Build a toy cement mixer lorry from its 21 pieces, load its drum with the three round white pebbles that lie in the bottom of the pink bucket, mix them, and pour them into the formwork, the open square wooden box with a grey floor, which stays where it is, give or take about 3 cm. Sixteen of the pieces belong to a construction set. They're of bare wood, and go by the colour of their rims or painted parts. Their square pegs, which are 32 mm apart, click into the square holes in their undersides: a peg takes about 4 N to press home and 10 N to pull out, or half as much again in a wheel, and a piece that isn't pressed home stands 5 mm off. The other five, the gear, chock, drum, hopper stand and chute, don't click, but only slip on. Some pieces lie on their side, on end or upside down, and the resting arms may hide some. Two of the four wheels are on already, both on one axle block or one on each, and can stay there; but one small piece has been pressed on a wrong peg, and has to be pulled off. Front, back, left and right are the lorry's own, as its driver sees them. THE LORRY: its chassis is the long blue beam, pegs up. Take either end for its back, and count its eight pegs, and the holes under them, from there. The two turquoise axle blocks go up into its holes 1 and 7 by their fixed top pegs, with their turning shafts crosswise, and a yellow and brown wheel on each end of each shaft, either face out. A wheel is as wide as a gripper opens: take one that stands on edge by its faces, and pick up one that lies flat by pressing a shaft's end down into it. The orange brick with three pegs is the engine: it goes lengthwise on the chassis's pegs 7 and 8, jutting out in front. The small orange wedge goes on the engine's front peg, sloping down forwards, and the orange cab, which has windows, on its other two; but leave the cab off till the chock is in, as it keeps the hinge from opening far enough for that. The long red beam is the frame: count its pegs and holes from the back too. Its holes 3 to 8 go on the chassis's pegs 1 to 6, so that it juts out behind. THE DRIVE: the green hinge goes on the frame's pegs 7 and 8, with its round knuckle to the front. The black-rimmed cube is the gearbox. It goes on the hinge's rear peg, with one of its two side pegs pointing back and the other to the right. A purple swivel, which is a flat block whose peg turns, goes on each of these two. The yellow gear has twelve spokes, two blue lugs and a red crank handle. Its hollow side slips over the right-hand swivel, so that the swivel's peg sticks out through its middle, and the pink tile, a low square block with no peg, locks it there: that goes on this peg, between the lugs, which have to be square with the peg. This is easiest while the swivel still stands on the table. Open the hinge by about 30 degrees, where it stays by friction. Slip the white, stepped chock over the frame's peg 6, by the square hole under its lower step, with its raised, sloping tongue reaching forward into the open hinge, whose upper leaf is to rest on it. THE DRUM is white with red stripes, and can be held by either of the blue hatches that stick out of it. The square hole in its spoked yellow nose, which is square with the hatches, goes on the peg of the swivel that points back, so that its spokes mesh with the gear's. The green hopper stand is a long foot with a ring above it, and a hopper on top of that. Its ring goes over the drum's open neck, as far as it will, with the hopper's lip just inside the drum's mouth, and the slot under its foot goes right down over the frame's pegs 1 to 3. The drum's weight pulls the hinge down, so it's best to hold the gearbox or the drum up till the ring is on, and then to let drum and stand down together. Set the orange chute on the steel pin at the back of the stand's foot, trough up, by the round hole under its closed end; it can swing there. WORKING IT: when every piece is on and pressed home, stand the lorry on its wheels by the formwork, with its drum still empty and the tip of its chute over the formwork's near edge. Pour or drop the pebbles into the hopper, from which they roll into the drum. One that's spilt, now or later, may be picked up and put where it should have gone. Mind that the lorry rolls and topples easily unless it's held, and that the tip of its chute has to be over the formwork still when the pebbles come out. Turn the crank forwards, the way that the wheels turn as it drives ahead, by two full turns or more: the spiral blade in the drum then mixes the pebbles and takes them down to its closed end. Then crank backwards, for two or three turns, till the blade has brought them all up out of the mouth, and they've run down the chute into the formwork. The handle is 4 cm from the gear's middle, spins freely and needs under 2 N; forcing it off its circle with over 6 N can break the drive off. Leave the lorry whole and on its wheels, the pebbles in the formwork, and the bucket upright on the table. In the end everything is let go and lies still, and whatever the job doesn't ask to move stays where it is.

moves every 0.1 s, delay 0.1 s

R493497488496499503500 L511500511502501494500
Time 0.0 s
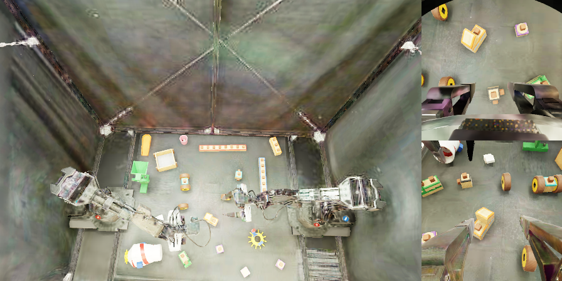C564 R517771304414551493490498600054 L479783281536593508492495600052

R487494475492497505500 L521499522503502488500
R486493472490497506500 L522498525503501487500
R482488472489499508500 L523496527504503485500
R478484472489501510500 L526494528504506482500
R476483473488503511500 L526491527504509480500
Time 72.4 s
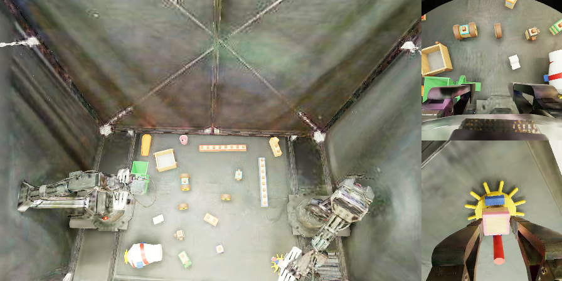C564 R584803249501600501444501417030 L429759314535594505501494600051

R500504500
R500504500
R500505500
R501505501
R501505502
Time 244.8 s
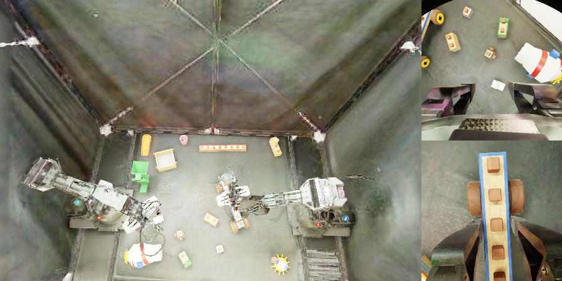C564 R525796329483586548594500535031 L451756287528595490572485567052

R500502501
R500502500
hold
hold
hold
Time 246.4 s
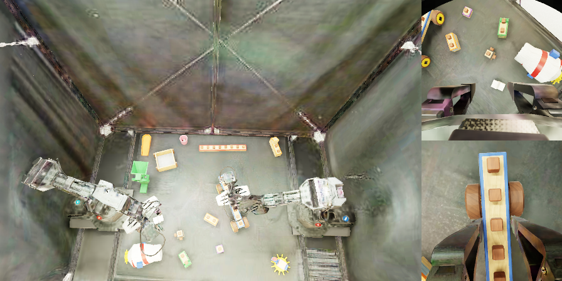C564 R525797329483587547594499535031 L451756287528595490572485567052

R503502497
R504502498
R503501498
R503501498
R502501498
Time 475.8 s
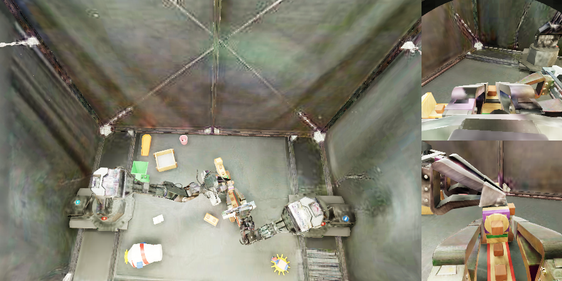C564 R527779327467500595595501533029 L529773333590526534465499594012

R501499502
R501500502 L500501498
R501500502 L500501499
R501500502 L500501498
L500502498
L500501498
L499502498
L500501498
R501500502 L500501498
R501500502 L499502498
L499502498
L499502499
R501500501500500500517
R502500501499501500516
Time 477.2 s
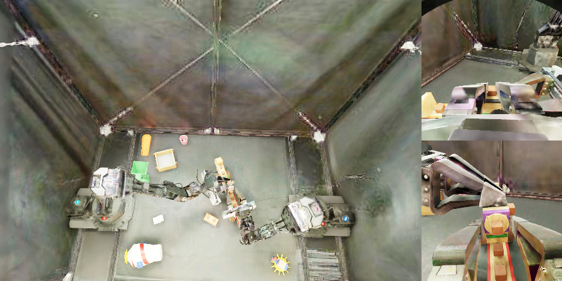C564 R527779327468500595595501532030 L529773333591526534465499594012

R501500501500501499514 L500501498
R499501495
R501501484
R504502474499498500500
R505500468497496501500 L500500503
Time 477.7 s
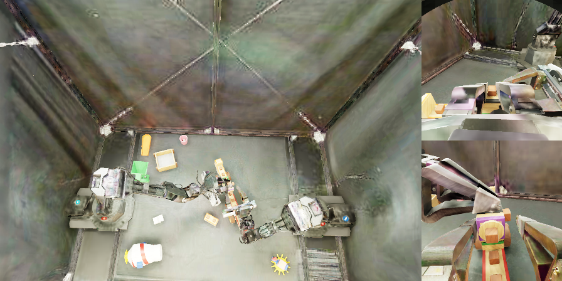C564 R529778327469499595595501531045 L529774329591526531468500595012

R504499468495495502500 L499500509
R498495473491491504500 L498500514500496500490
R492491476488487507500 L498500512
R490489477486484508500 L499500507
R489489477485483507500 L500500503
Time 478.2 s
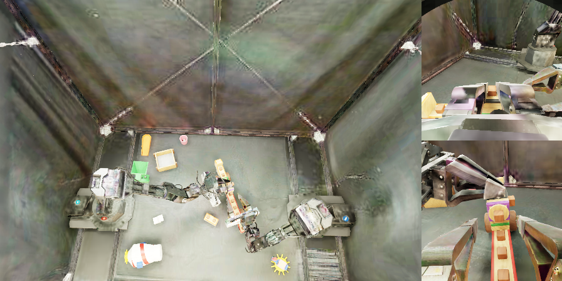C564 R529777318460507591592510539045 L529774331591526533466500594012

R489488474484482507500 L500500502
R490488472484481507500
R490489470485481507500
R489491468485480506500
R484494466485481506500
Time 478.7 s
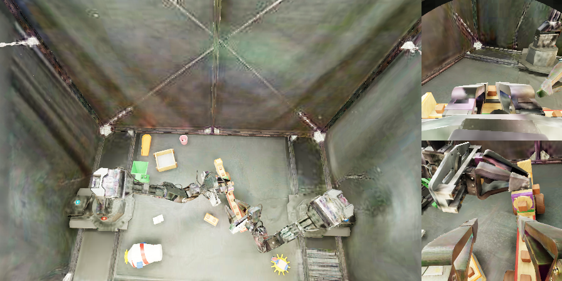C564 R525773308437523574577532556045 L529774332590526534465500594012

R481497463485481505500
R479499461485481505500
R478499459485481505500
R480498456485480504500
R482497455485480503500
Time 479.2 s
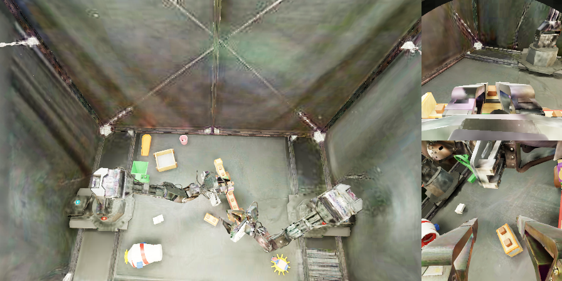C564 R517773296421531553561550562045 L529774332590526534465500594012

R485495453484480502500
R488495452485480501500
R491494451485480500500
R493493450485480500500
R496491449485480499505
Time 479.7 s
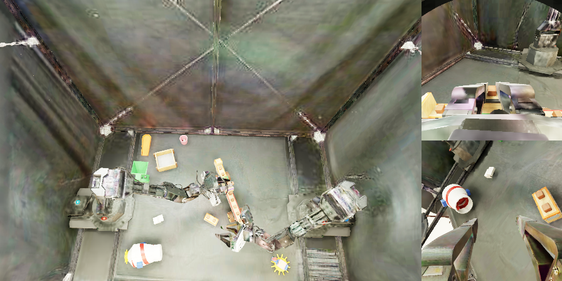C564 R512774277411541518543567561045 L529774332590526534465500594012

R499490448486480498505
R503489448487480497500
R506489448487480496500
R511489449487480494500
R515489450488479493500
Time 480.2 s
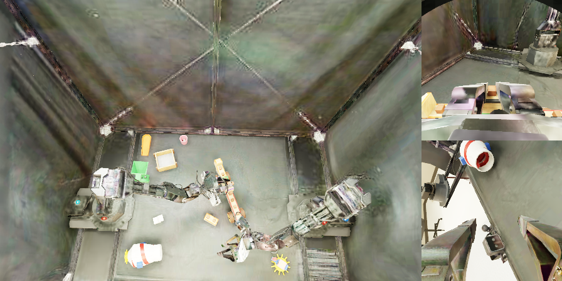C564 R514773260413548490535575556048 L529774332590526534465500594012

R520489453489479492500
R523491456491480491500
R527492460493481490500
R530493463493481488500
R535494467495482486500
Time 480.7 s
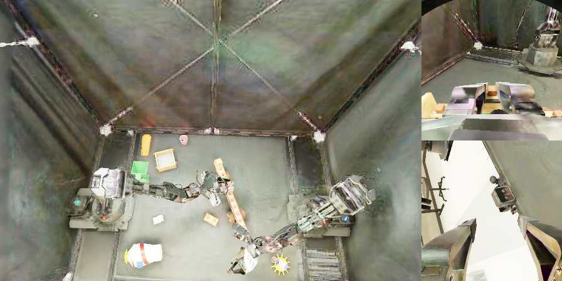C564 R527774243431559458534578552048 L529774332590526534465500594012

R537495472497482485500
R540497480501483485500
R542498485502483485500
R527496489501489491500
R527496494502490490500
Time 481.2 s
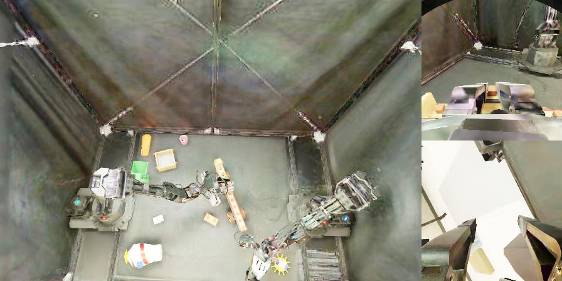C564 R543775237458572445542569559048 L529774332590526534465500594012

R532497497504490487500
R525495498503492491500
R525496502505493490500
R530498506506493487500
R524497504505494490500
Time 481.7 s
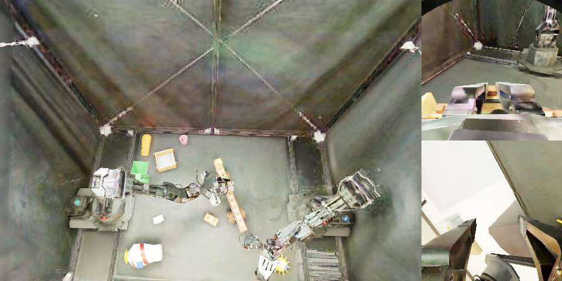C564 R555777239475581447548557566048 L529774332590526534465500594012

R524497508507495490500
R528497512509494488500
R524497508507495491500
R523504507509495490500
R525511507511495487500
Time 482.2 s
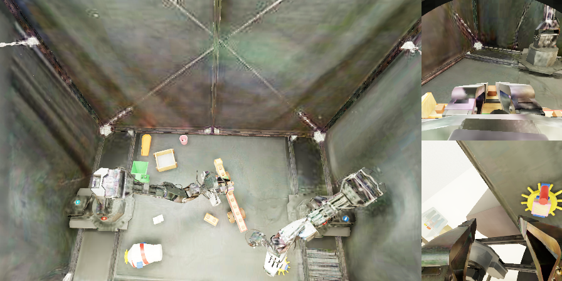C564 R567779246494591458555538575048 L529774332590526534465500594012

R529519504514494485500
R529525502515494485500
R519518498510495490500
R516516498509495492500
R514516500509496492500
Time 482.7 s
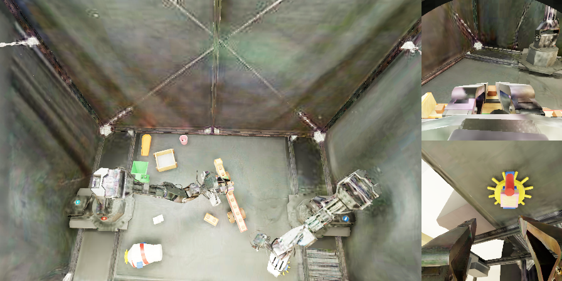C564 R577787249513596475557513581048 L529774332590526534465500594012

R516515500509496492500
R512511499507496494500
R509510497504497496500
R507510496502497497500
R506510496502498498500
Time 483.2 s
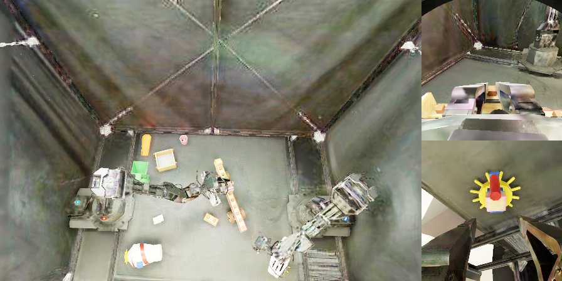C564 R581792250520597484556502583048 L529774332590526534465500594012

R508511497502498498500
R508510496502498498500
R509510497502497497500
R508510498502497497500
R508508498502498498500
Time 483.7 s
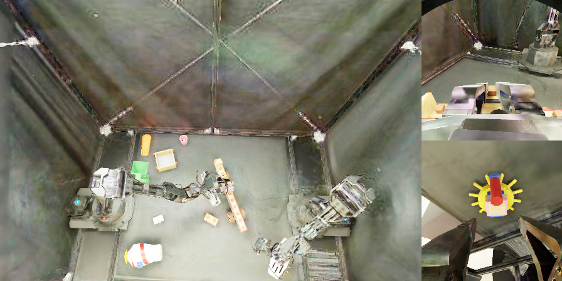C564 R582796250521597486556500583048 L529774332590526534465500594012

R507505498502498498500
R507504498501497498500
R506503498501497498500
R506503499501498498500
R505502498501498498500
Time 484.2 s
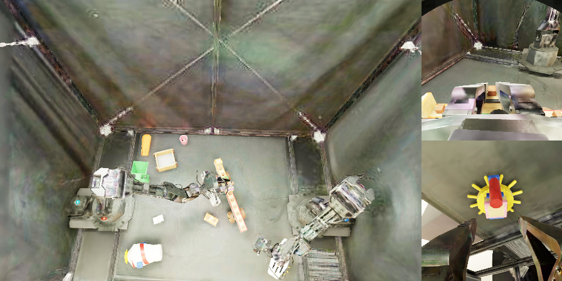C564 R582797250521597486555500583048 L529774332590526534465500594012

R505502499
R503501499
hold
hold
hold
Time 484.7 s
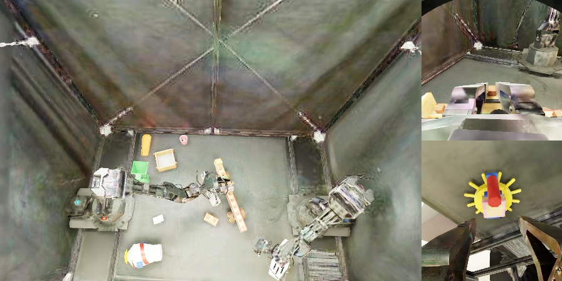C564 R584797249523597488554498584048 L529774332590526534465500594012

hold
R500504498
R501509497499499500500
R502512498
R503512500
R503511501
R502510500
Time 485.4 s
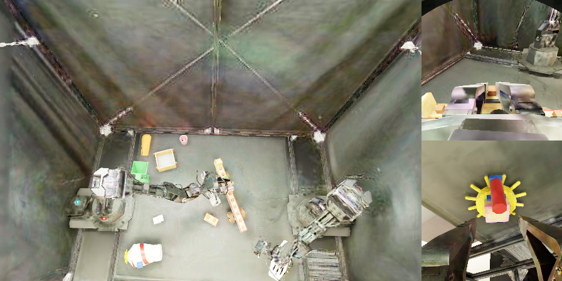C564 R584801248523596487553499584048 L529774332590526534465500594012

R503510501
R503509501500499500500
R503508501
R503505502
R502503502
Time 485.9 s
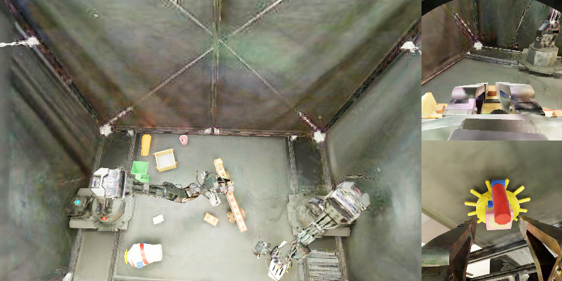C564 R584804248523596487553499585048 L529774332590526534465500594012

R502502502
R501501502
R502502502
hold
hold
hold
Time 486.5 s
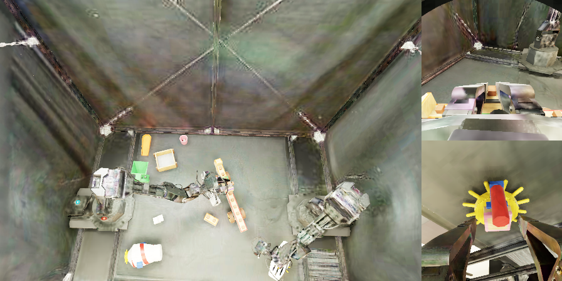C564 R585805248523596487553499585049 L529774332590526534465500594012

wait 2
R501500500500500500460
R501500500500499500460
R500500500500500500465
R499499500500500500471
R500500500500500500471
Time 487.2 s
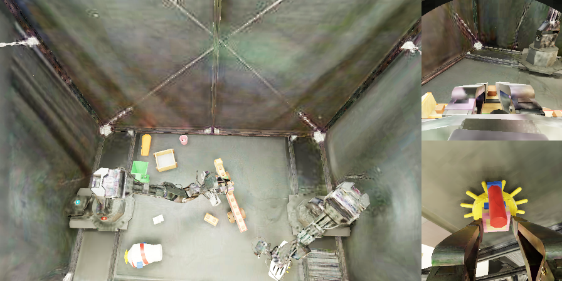C564 R585805248523596487552499585030 L529774332590526534465500594012

R500500500500500500471
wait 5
R498483502
R497467504500500502490
R493453512500501507490
R491449520499501511490
R490448532500501515490
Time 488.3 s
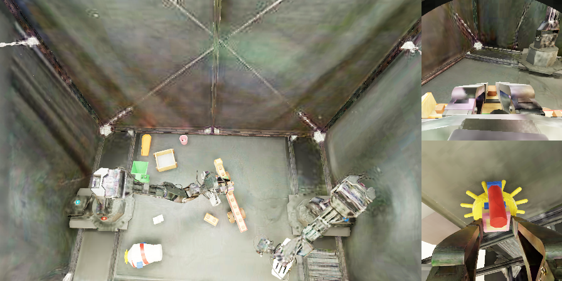C564 R585793252519597488551500586030 L529774332590526534465500594012

R491449541501502518490
R495453547502504519490
R499459551503506519490
R493469547504508519490
R486477542504509519490
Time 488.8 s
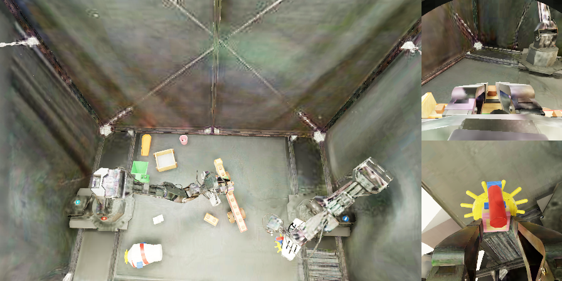C564 R583774269493599490552512584030 L529774332590526534465500594012

R486487530503507513490
R478492525503507512490
R469495522503508514490
R469497520503507513490
R468496522504506513490
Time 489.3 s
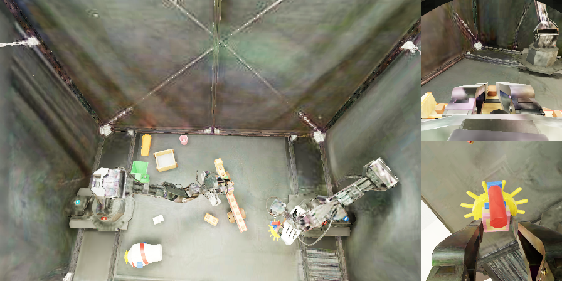C564 R575769281471596495557521579030 L529774332590526534465500594012

R466495524505507514490
R468495524505506514490
R469494525505506513490
R468492528506506514490
R471492527506506513490
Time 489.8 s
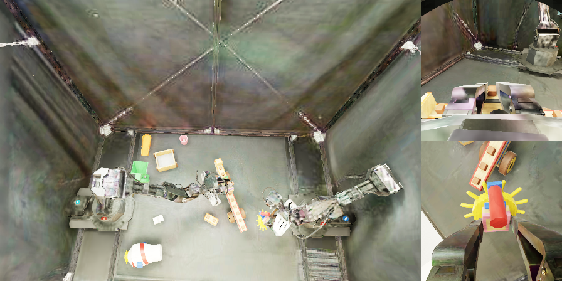C564 R560766292450586505558530576030 L529774332590526534465500594012

R472490528507505513490
R472488531507504514490
R475489530507504513490
R476487532508504513490
R476485532509503513490
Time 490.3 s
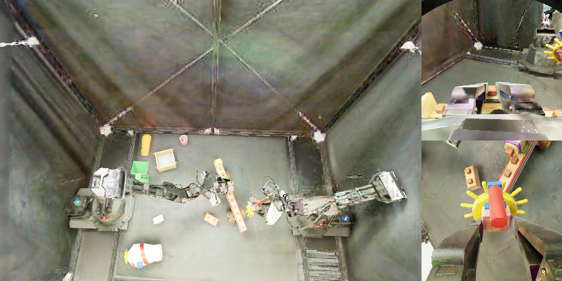C564 R550762302435575515557534575030 L529774332590526534465500594012

R479487530509503512490
R481485531510502512490
R481483532512501513490
R485485529510501511490
R486483531512500511490
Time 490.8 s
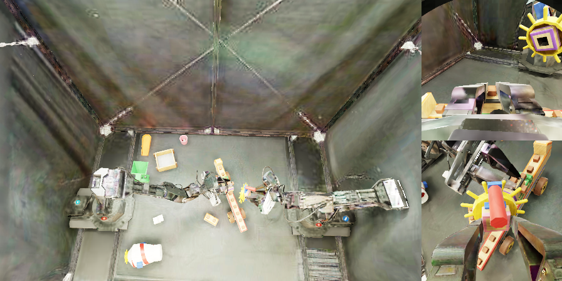C564 R542754317422556527551534579030 L529774332590526534465500594012

R486480534514499512490
R488478537518497513490
R490478536519496512490
R495482530519493510490
R498485526520492508490
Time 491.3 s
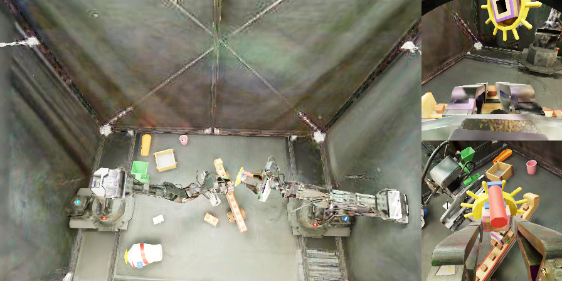C564 R537745331412533534542522588030 L529774332590526534465500594012

R503491521519490505490
R506496516518488503490
R511507509516485499490
R515514504514484496490
R521522497510482494490
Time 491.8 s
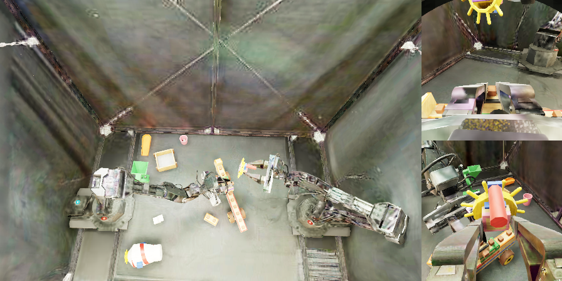C564 R541743337405520523523497597030 L529774332590526534465500594012

R525528491507482492490
R518522493503488493490
R519521490499489493490
R522523485497488493490
R524522488496489493490
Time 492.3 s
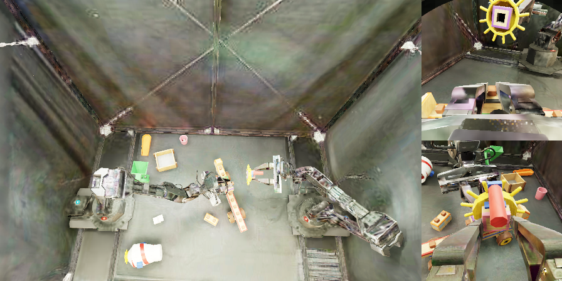C564 R549752333404529505501488599030 L529774332590526534465500594012

R523523489494488494490
R521525488492485494490
R506525502492485499490
R489523515493486504490
R486513516495492504490
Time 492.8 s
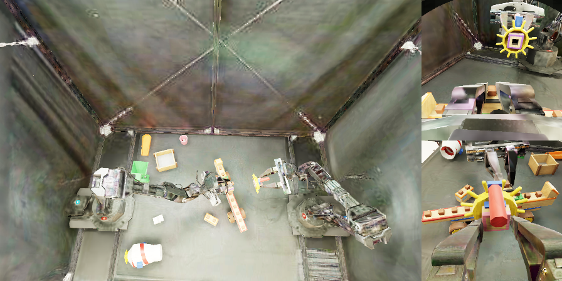C564 R556765330409535479477497597030 L529774332590526534465500594012

R483513517497495505490
R480518519499496505490
R477522520498496506490
R483515517498497504490
R484513512498498503490
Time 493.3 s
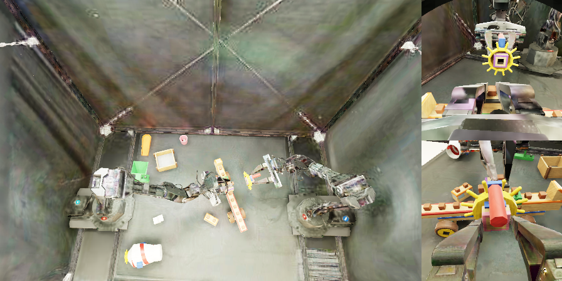C564 R549774336409529471469498595030 L529774332590526534465500594012

R484512510
R484512508500500503490
R487510508
R490505507
R490501504
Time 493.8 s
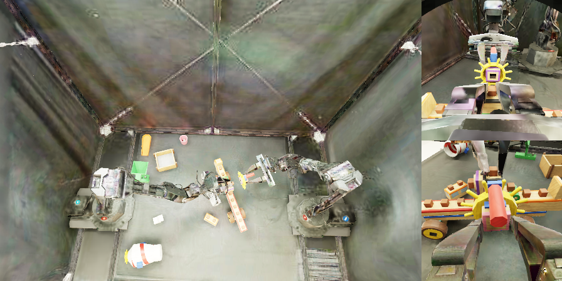C564 R544780338409528469467497594030 L529774332590526534465500594012

R490499502
R489498501
R490499502
R490498502
R490497502
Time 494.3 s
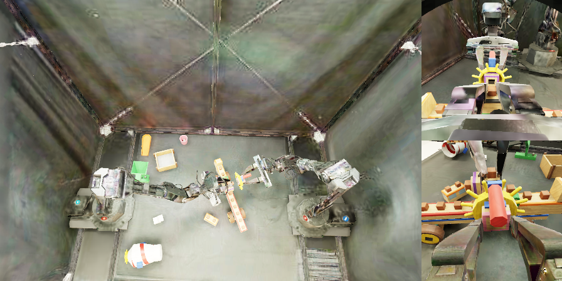C564 R541780337409528469467498595030 L529774332590526534465500594012

R493497502
R496497504
R497497504
R498497504
R498497504
R498497504
R498498503
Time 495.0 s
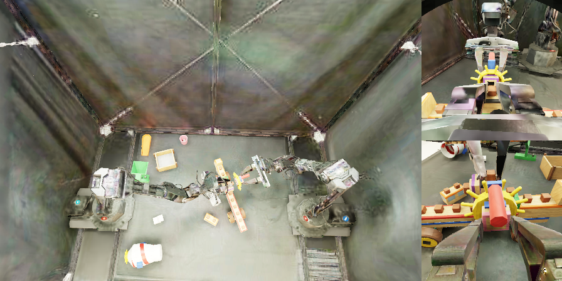C564 R539780337409527470468497595030 L529774332590526534465500594012

R499498502
hold
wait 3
R500500497500499501490
R499501494
R499502494500498501490
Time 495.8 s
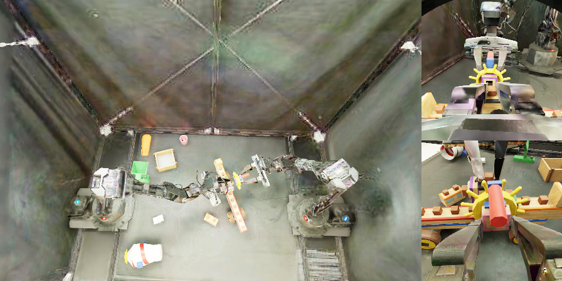C564 R539779337408526470468496595030 L529774332590526534465500594012

R499503494
R498503494
R497502495
R496502496
R497501497
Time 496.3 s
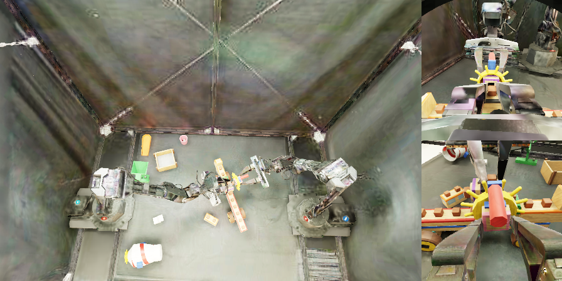C564 R538780336409525468466496594030 L529774332590526534465500594012

R498501498
hold
hold
hold
hold
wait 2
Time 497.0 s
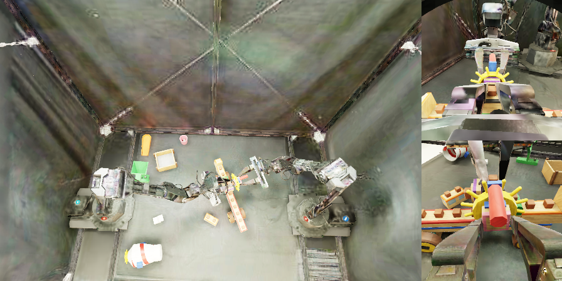C564 R537780335409526468466496594030 L529774332590526534465500594012

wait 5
R500500499
R499500499
R498500498
R497500498
R498500499
R498500499
hold
hold
